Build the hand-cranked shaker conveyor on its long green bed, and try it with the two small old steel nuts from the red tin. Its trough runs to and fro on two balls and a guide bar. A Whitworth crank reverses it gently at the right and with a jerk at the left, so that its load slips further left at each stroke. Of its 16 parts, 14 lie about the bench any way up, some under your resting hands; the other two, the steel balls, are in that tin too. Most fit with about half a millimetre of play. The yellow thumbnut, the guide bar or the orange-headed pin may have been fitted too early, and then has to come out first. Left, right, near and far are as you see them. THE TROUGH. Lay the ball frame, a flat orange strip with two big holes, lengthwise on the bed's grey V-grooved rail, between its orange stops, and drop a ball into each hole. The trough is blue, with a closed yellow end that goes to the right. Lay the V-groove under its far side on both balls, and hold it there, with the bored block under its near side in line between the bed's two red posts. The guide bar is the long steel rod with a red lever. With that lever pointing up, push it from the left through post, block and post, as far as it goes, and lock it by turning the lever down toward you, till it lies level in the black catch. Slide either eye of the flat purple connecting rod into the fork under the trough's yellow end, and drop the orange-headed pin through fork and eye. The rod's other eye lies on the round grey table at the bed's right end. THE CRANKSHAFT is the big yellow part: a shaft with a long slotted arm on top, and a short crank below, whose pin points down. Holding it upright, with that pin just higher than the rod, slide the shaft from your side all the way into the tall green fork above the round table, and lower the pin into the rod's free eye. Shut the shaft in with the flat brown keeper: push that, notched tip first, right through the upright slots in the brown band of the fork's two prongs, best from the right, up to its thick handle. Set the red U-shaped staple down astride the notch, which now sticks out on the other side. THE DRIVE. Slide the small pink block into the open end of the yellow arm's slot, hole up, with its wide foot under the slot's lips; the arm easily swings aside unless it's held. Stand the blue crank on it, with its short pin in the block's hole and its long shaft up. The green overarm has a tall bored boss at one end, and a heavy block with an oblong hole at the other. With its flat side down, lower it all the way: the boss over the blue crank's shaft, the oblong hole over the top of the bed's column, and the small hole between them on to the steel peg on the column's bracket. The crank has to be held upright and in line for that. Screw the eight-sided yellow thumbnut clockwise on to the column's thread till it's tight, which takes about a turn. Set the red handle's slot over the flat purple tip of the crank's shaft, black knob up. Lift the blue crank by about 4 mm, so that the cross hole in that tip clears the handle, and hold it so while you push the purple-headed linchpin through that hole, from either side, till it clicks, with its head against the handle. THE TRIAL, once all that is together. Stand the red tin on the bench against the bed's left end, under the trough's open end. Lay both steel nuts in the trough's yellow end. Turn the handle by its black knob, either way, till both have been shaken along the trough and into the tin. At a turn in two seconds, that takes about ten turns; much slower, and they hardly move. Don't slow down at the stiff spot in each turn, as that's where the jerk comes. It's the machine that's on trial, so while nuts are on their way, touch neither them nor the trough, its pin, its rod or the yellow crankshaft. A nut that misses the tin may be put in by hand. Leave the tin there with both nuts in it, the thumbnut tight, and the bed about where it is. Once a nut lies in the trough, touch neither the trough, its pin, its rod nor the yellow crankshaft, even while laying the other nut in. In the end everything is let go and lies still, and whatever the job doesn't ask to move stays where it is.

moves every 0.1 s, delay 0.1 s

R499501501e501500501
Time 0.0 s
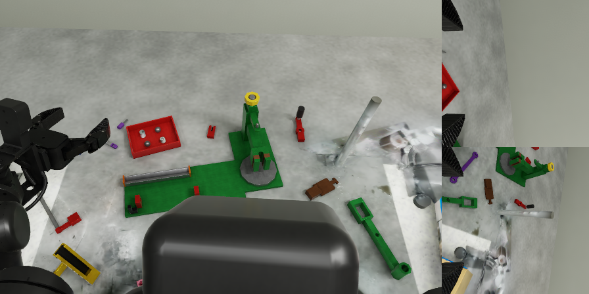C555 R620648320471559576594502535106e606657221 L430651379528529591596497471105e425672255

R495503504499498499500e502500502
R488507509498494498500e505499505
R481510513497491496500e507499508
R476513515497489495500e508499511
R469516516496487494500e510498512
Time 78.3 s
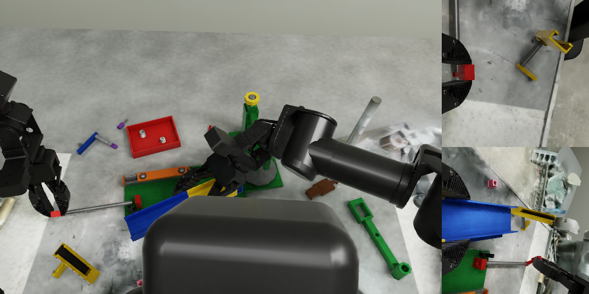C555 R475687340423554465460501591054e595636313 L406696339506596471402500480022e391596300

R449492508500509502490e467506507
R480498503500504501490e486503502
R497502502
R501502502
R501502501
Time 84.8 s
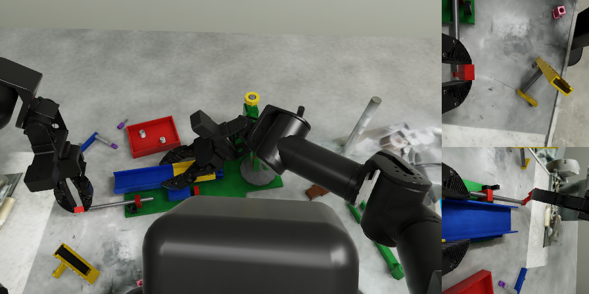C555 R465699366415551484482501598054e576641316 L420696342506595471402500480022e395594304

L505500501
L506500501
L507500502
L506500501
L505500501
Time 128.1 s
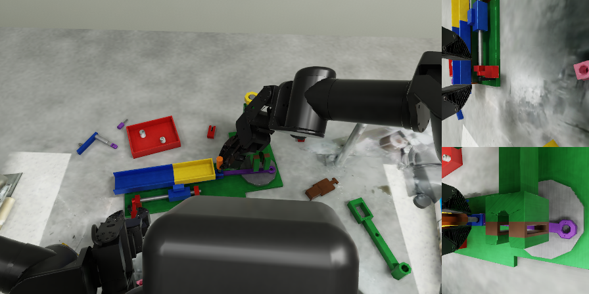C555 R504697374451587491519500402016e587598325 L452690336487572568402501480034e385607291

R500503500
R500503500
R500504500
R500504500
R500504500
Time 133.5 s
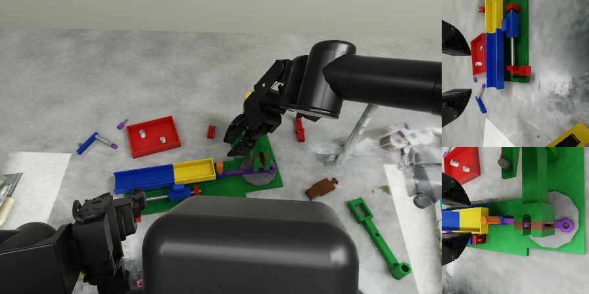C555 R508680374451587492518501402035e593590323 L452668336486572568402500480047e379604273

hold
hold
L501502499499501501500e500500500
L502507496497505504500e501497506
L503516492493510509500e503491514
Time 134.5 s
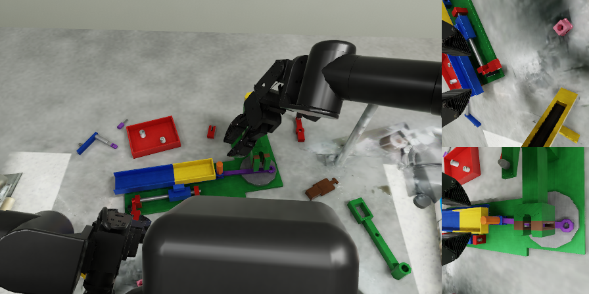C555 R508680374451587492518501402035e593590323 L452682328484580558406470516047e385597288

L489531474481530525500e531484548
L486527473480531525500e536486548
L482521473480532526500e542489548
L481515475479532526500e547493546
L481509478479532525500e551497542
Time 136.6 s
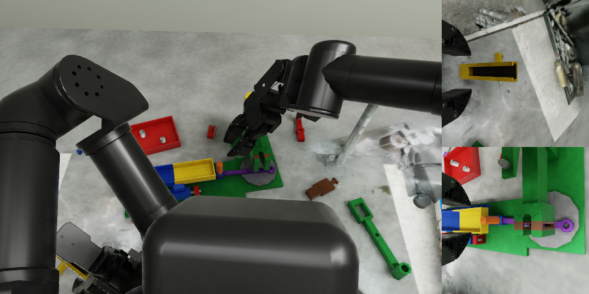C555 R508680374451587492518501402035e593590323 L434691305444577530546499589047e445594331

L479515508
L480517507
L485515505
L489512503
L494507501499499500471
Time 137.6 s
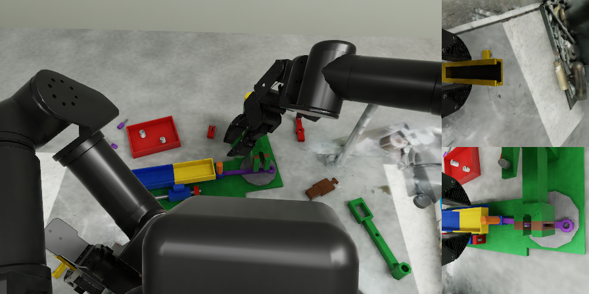C555 R508680374451587492518501402035e593590323 L425698309443577528546501589030e436599330

L501492501
L501484501
L500473501
L500467501e502461495
L500478501e503472496
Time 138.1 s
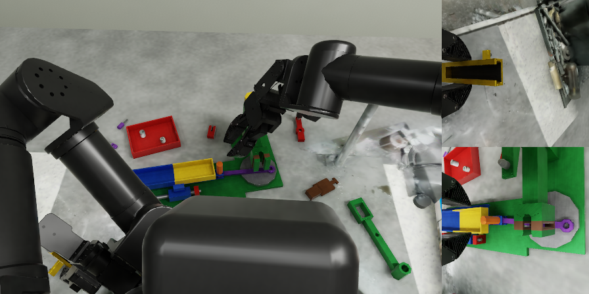C555 R508680374451587492518501402035e593590323 L425690308443578528545501589030e435593329

L501491504
hold
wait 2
R515494505e506495497
R550479515502500498500e523481487
R591461524504502495500e541467473
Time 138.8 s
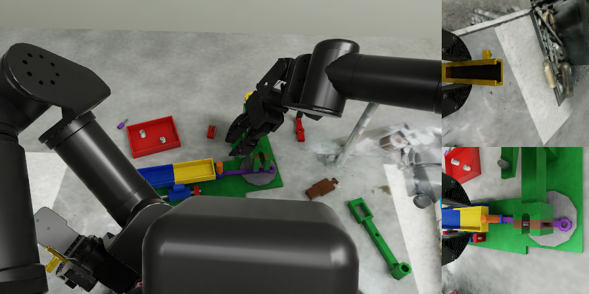C555 R512678375452587491520500402035e595588321 L425687309444578529546500589030e435587328

R610450521504503495500e549463462
R600452509503503498500e545470460
R568468501502503499500e531482470
R530487499e513493486
R506497499
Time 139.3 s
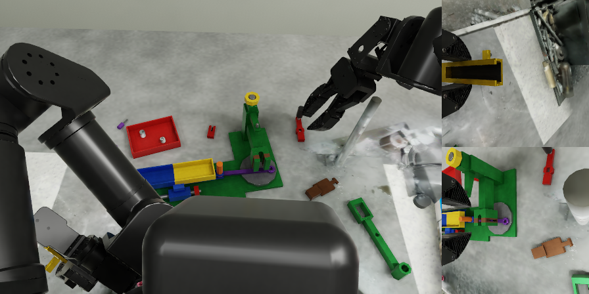C555 R554658379456590496516503401035e613575305 L425687309444578529546500589030e435587328

hold
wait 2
R513501498e505501496
R542502491499500501500e518501483
R572505479e532503468
R585509469498501502500e538507459
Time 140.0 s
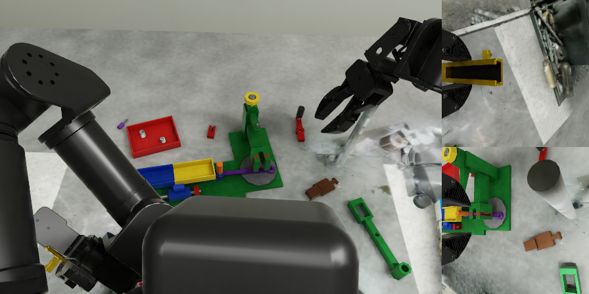C555 R564659375455589494518503402035e617575301 L425687309444578529546500589030e435587328

R571511462497500504500e533511461
R546510471498500504500e522510473
R520505487e509505488
R505500498
hold
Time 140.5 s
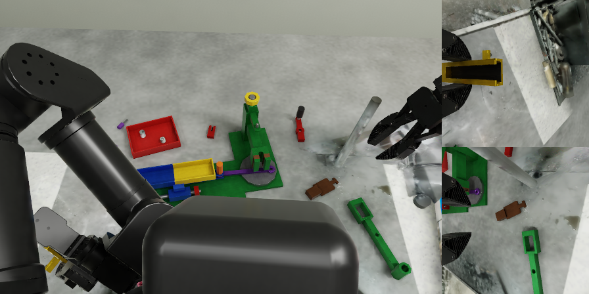C555 R588663362451587491518501402035e629578287 L425687309444578529546500589030e435587328

hold
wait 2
L510496504505495496490
L519491509510490491490
L528492515512489489490
L532495517511489490490
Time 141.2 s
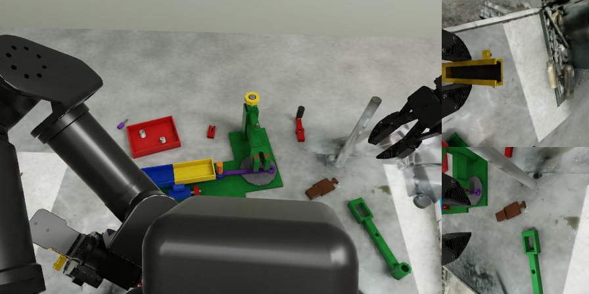C555 R588663362451587492518501402035e629578287 L430685311447579530537489592030e434583327

L523498513507493493490
L523499514507493493490
L529499515509489491490e504491498
L523499514507492493490e504493499
L523499514507492493490
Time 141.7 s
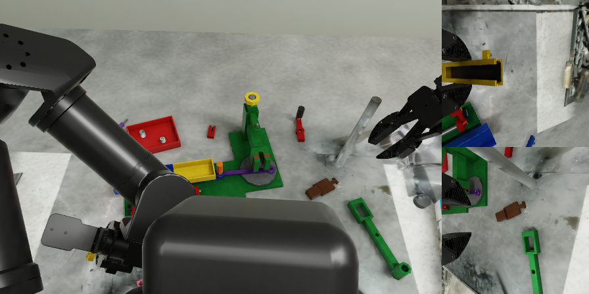C555 R588663362451587492518501402035e629578287 L443685317454582533519472594030e434578326

L529499515509489490490
L522499513507493493490
L522499512506492493490
L529499515508489490490
L522499513506493493490e496504501
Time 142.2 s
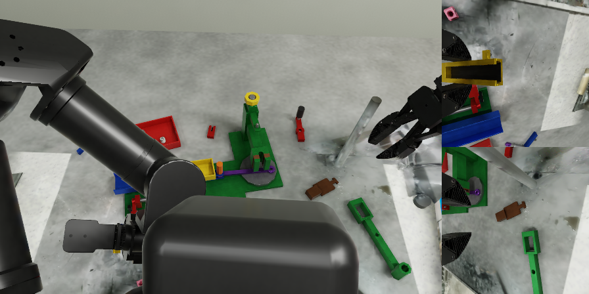C555 R588663362451587492518501402035e629578287 L455684322461585536499460592030e435576325

L521499512505492493490e495506501
L528501513507488489490
L521499511506492492490
L520499509504492493490
L528500514506488490490
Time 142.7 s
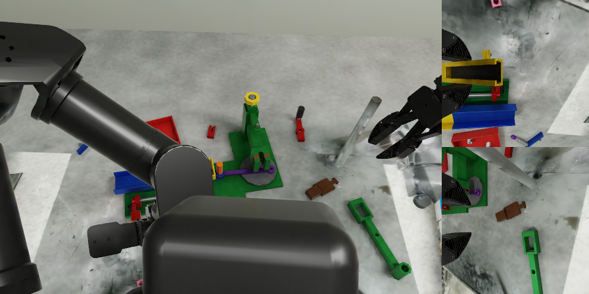C555 R588663362451587492518501402035e629578287 L467684327467586539480453586030e433578325

L534499518508486487490
L534500516507487487490
L534499516506486487490
L534499517506486487490
L534499517506486487490
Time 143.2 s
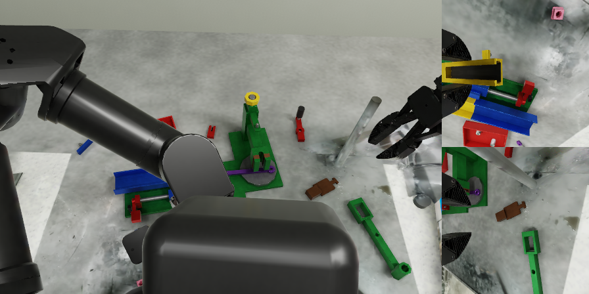C555 R588663362451587492518501402035e629578287 L483683335477588542450452572030e434581326

L534500517506486487490
L534500517505487486490
L534500516504487486490
L521500510503492492490
L521500510503492492490
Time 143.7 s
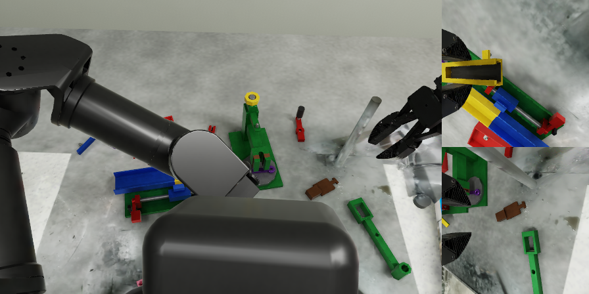C555 R588663362451587492518501402035e629578287 L500683342488588545425462554030e435586328

L528499514503488489490e505519505
L521499510502491492490e503516504
L522500509501492491490
L529500514502489488490
L523500511502492492490
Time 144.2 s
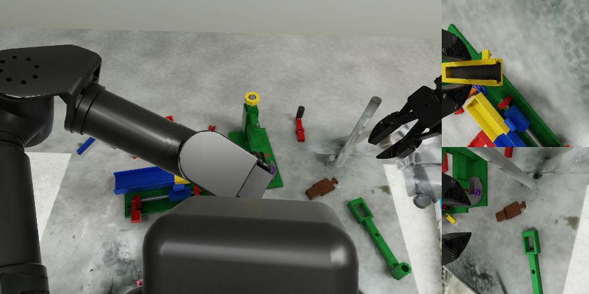C555 R588663362451587492518501402035e629578287 L511682347494588547412473540030e437593329

L522501510501492492490
L528500514502489489490
L523499512501491491490
L518502510500493493490e505518502
L516503514501493493490e504519501
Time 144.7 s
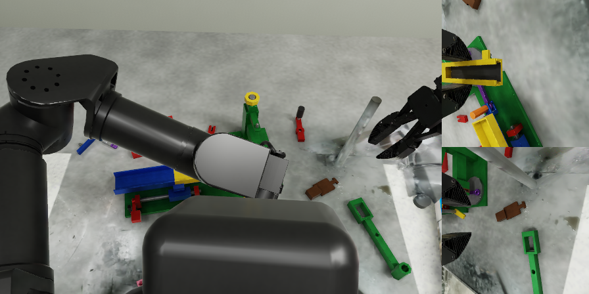C555 R588663362451587492518501402035e629578287 L523682353501587549404487525030e441598331

L516504512500493493490
L513503510500494494490
L508501507501496496490
L504503506500498497490
L503504507500498498490
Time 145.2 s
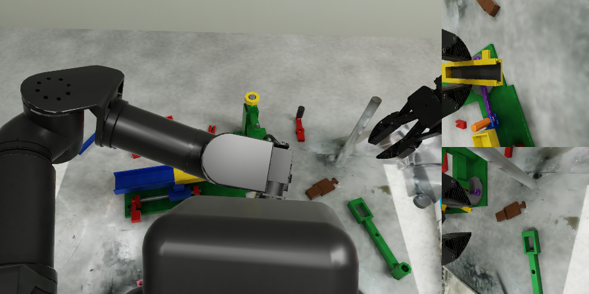C555 R588663362451587492518501402035e629578287 L528684358505587549401496517030e443604331

L501504509500497498490
L502503508500498498490e498511499
L502504507500498498490e498512499
L501504507500497498490
L501502506
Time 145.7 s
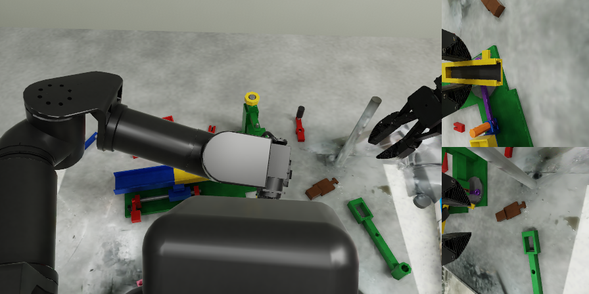C555 R588663362451587492518501402035e629578287 L529685361506587549401499514030e442607331

L501500504
L501500502
hold
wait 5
L500500503
L499500506
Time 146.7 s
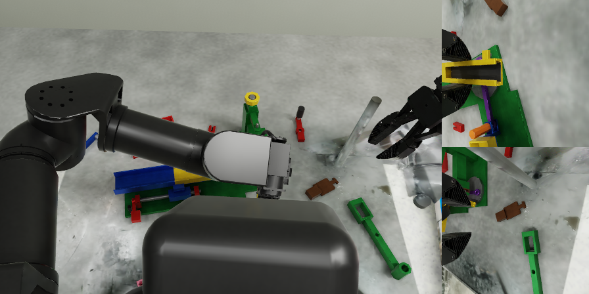C555 R588663362451587492518501402035e629578287 L529686363506587549401500512030e442608331

L498500505
L498499506
L497499507
L497499507
L497499507
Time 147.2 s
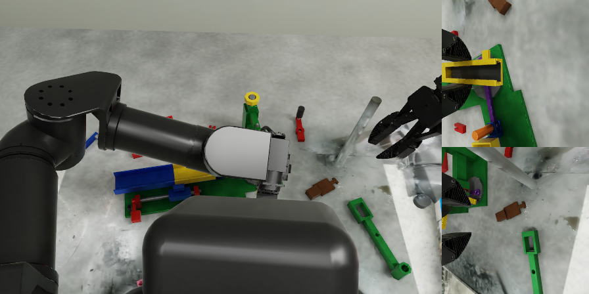C555 R588663362451587492518501402035e629578287 L529686365506587549401500513030e442608331

L497499508e496504499
L497498507e496505499
L497500506
L498500507
L498499507
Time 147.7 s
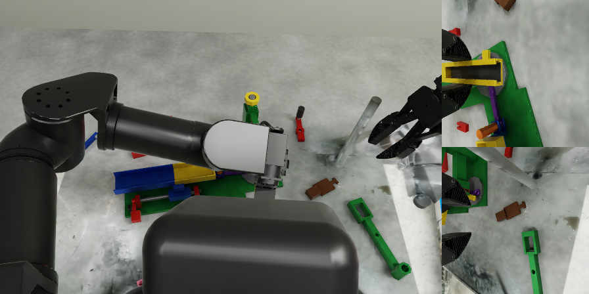C555 R588663362451587492518501402035e629578287 L528686368506587549401499512030e441609331

L498499507
L500500500
L500500500500500500490
hold
hold
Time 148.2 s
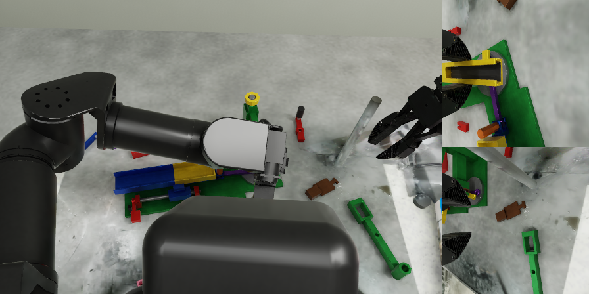C555 R588663362451587492518501402035e629578287 L528686368506587549401500512030e441609331

hold
hold
L500498501
L501496501501499500490
L500497503
